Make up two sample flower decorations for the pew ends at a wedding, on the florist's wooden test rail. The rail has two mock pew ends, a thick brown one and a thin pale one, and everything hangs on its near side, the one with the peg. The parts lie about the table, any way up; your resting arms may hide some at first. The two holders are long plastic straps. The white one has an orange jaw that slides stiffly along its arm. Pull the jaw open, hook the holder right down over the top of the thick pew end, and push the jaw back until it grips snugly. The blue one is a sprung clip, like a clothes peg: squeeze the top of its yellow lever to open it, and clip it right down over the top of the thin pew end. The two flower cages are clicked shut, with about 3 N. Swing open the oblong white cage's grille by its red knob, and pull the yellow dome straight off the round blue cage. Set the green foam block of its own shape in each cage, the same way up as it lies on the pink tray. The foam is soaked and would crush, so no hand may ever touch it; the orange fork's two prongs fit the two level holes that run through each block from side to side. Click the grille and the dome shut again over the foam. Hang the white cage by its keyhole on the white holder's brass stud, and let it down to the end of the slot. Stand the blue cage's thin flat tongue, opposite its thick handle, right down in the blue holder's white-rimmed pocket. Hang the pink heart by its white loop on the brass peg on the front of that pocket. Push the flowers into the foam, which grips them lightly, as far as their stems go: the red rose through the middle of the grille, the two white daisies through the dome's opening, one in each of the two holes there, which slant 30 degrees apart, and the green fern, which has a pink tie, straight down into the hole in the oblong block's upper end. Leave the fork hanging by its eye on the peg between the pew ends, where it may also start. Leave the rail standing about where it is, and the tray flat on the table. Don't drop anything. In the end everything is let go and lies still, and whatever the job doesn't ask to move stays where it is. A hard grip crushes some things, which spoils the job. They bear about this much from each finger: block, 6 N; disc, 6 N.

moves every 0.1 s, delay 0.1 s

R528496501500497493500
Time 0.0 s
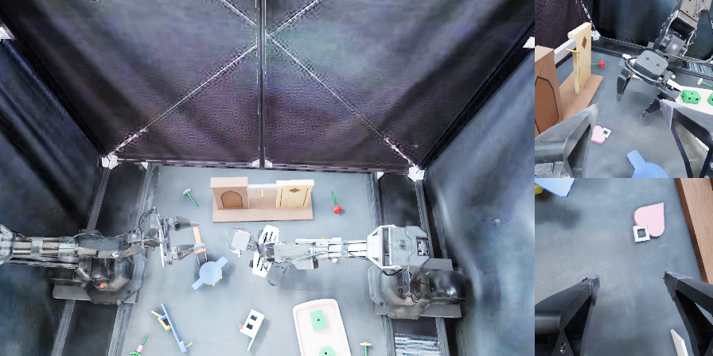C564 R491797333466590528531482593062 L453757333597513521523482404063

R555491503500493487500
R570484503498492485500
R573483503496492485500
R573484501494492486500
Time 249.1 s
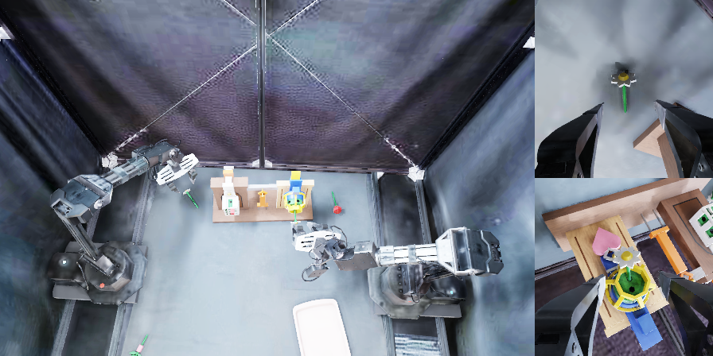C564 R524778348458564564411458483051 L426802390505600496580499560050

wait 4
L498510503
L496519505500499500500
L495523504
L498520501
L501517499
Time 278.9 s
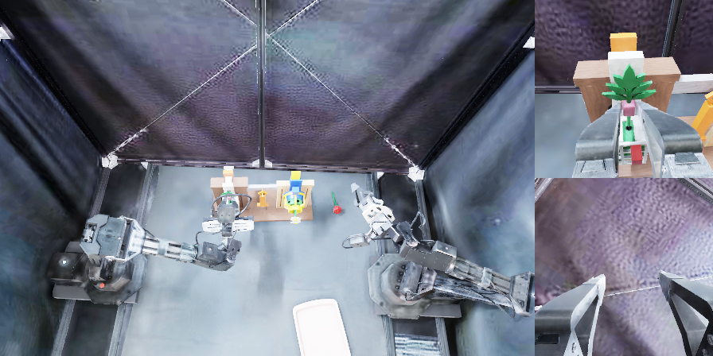C564 R563741363457530585441419499051 L469769368498522598600500502012

L501505500499500502490
L499503501499500500490
L497501502497500497490
L496501503497499496490
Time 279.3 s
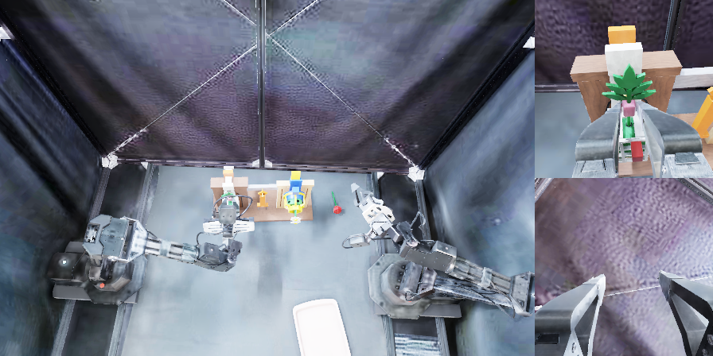C564 R563741363457530585441419499051 L470771368498523597600501502012

L497502503497499496490
L497502503497499497490
L497502504
L497503504
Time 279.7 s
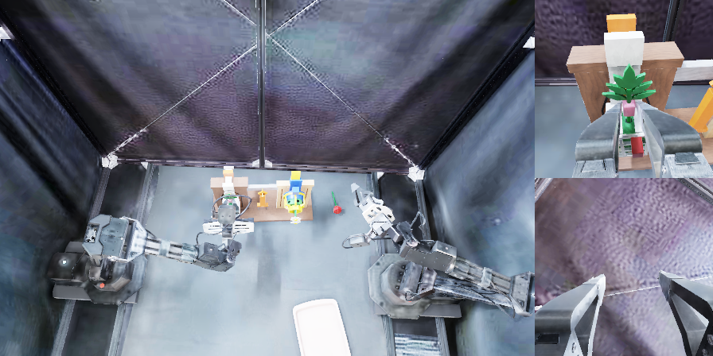C564 R563741363457530585441419499051 L470773368499526597600499501012

L497503504498499499490
L498504504
L499505504498498500490
L498504503
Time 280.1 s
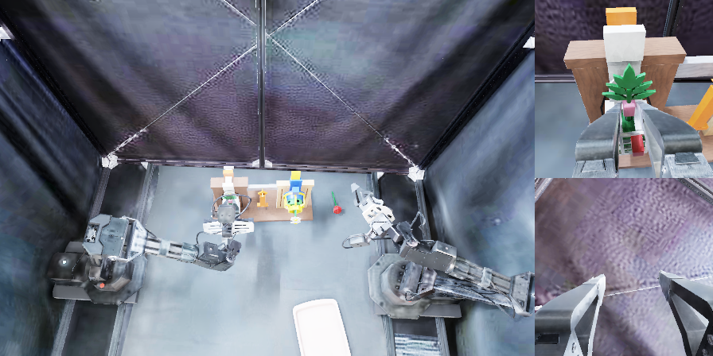C564 R563741363457530585441419499051 L470775368500528596600499501012

L498502503
L498502504
L499502503
L499502503
L500500500500500500490
hold
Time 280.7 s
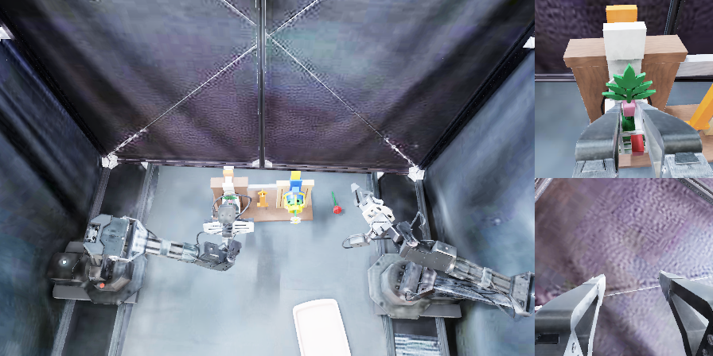C564 R563741363457530585441419499051 L470775368499528596600499501012

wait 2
L500499500500500500514
L500497500500500500508
L500498500500500500505
L500497501
L500498501
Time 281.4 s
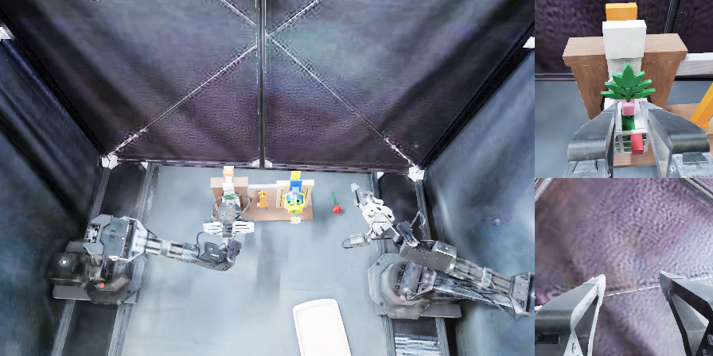C564 R563741363457530585441419499051 L470775368499528596600499501020

L500498500
L500497500
L500498500
L500498500
L500498500
L500498500
L500498500
L501498500
L501498500
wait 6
R500527501498498486500 L502495490
R499554503495496473500 L504493480
R501572503491495465500 L504492475
R502575502489494464500 L503493472
R502572502488493465500 L501496482
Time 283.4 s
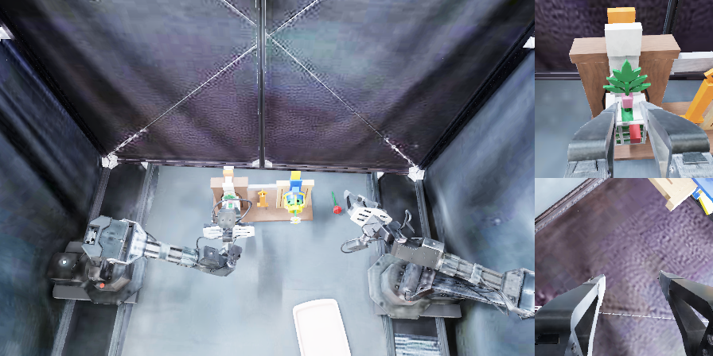C564 R562758364465548581419441500051 L470773363498527596600499502020

R501569502487492465500 L500499491
R502571501484492465500 L500500497
R502570501483491466500 L500500497
R501557505487494477500 L501500497
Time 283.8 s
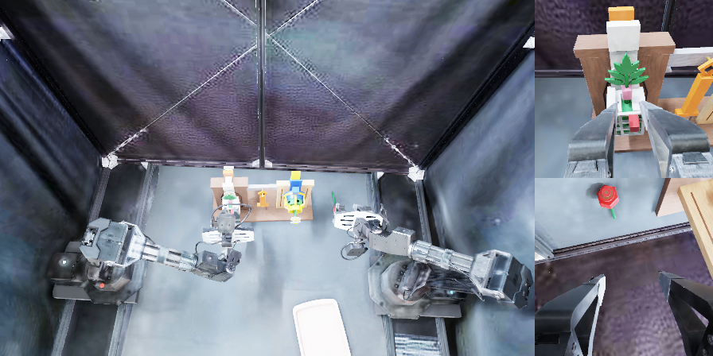C564 R563785365486573566402483498051 L470772360499527596600499502020

R501545508492497487500 L501500497
R500525507497498495500 L501500497
R499509504
hold
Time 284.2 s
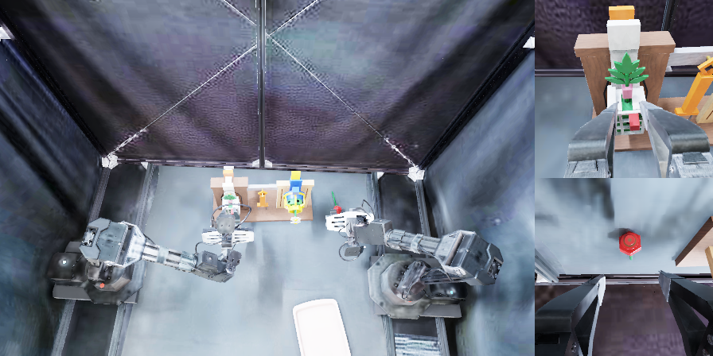C564 R563800367496581558400498495051 L470772360499528596600499502020

hold
R500498500
hold
hold
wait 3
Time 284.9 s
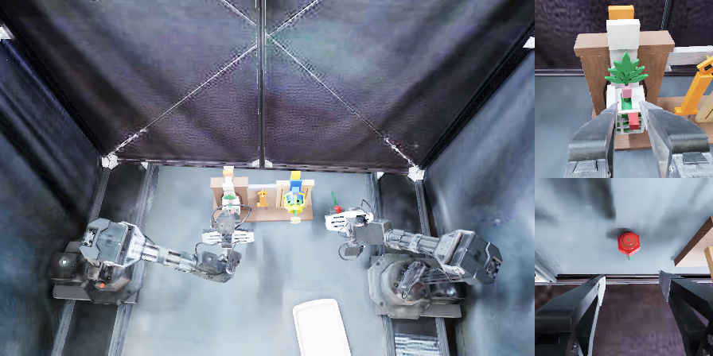C564 R563800368495581558400498494051 L470772359499528596600499502020

hold
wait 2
R502514503500499499495
R503524506499497499495
R503528507499496499500
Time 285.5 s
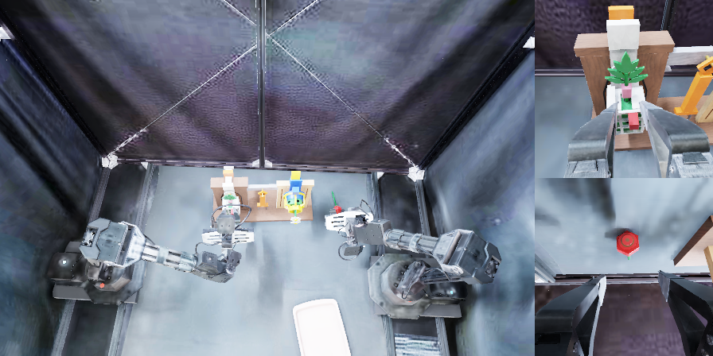C564 R562800368495581559400498494050 L470772359499528596600499502020

R504522505499497498500
R501517505499498498500
R499515507
R499513508500499500500
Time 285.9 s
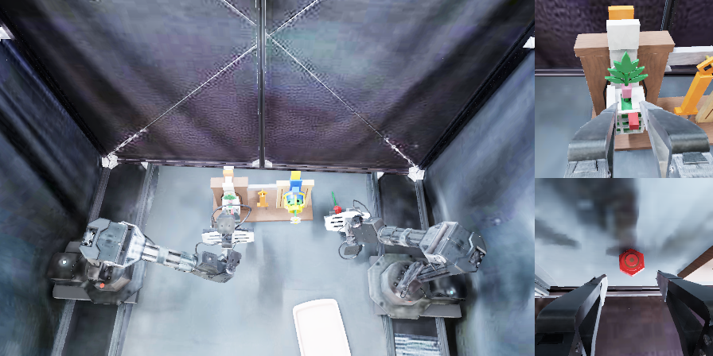C564 R563808370493582558400498491047 L470772359499528596600499502020

R498507507
R497505506
R497506505
R497507506
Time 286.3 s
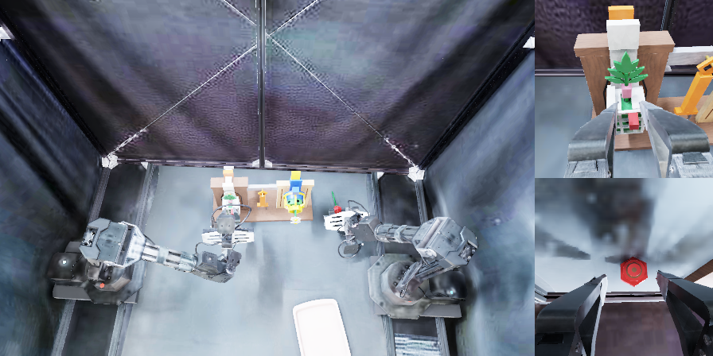C564 R563811372493581558400498490047 L470772359499528596600499502020

R497507507
R497507507
R498505505
R498502504
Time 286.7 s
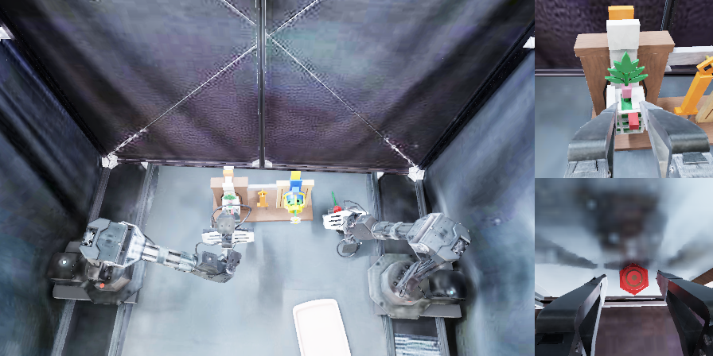C564 R563813373493582557400498490047 L470772359499528596600499502020

R498501502
R498500502
R499500502
R498500502
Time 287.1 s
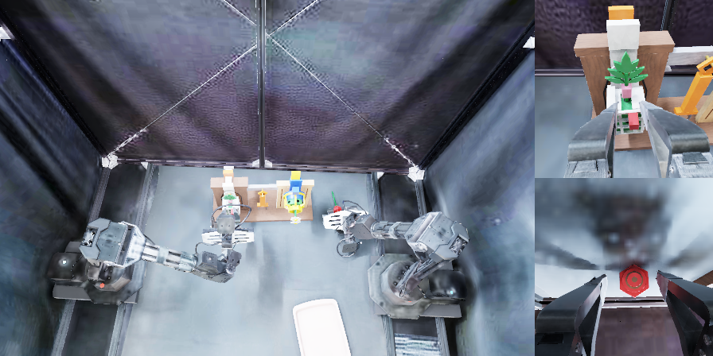C564 R562814374493582557401498490047 L470772359499528596600499502020

R499500502
hold
hold
hold
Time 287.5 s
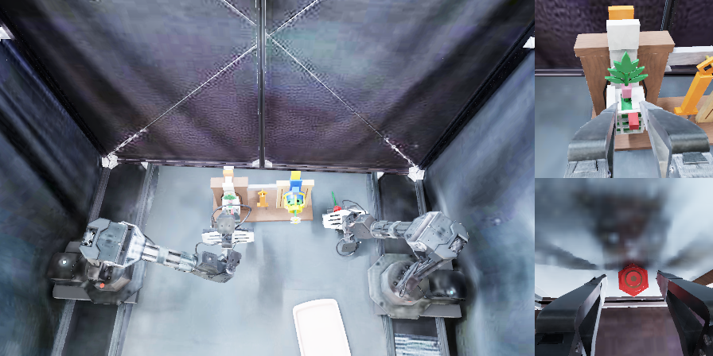C564 R562814374493581558401498490047 L470772359499528596600499502020

hold
R499500500500500500460
R500500499500500499460
R500500499500500500467
R501500499500500500476
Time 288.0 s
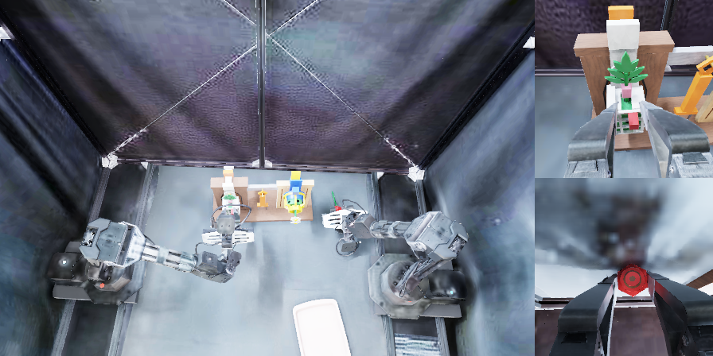C564 R562814375493582558400498491026 L470772359499528596600499502020

R500500499500499500476
R500500500500500500476
R498478494500498500490 L497482500487496497500
R496456490500497500490 L493465500475492494500
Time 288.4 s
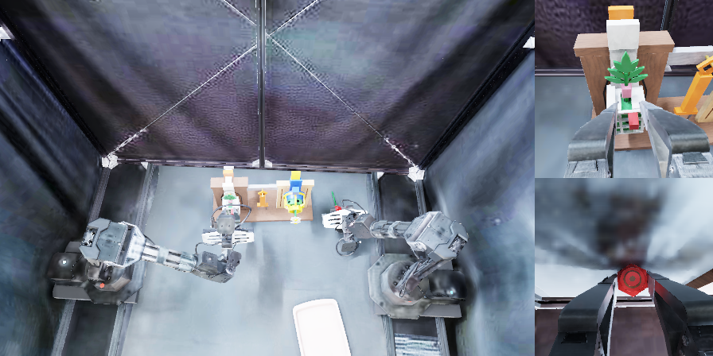C564 R562813374493582557401499490026 L470772359498530595600499502020

R487458471500491502490 L493451500467494490500
R482473453500487503490 L492450501465496489500
R477488440499481503490 L495449499466502487500
R475495436500477501490 L497448497467506486500
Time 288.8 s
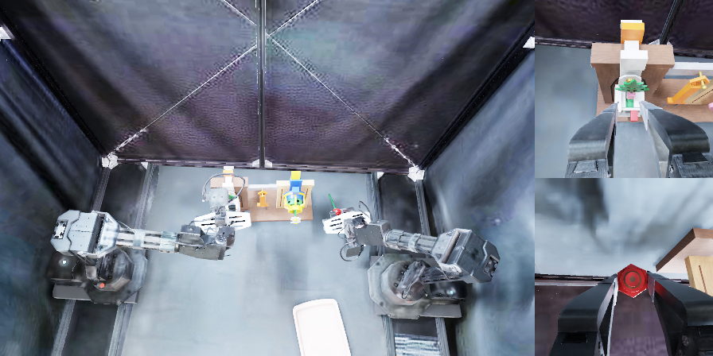C564 R557801364485581557403498477026 L467756358498564577600494508020

R468497441500479501490 L498466499479504490500
R461496445501481500490 L501485500491501494500
R454495453501486500490 L503499500
R446492459502491500490 L503501501
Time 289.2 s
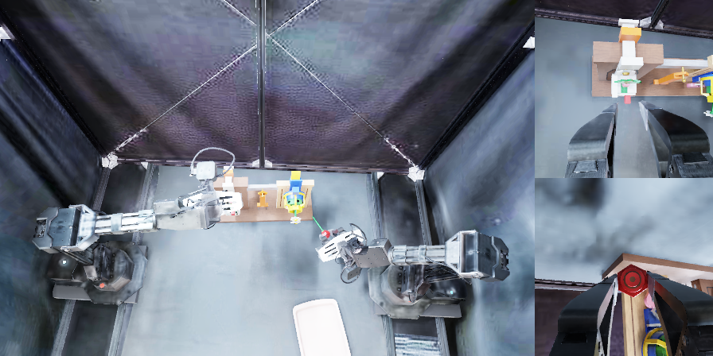C564 R545799344470580552411497454026 L466745357507579560599486506020

R439491465503497502490 L503502501
R436491468503501503490 L503501501
R434491469503505505490 L503501501
R434490469502507506490 L502501501
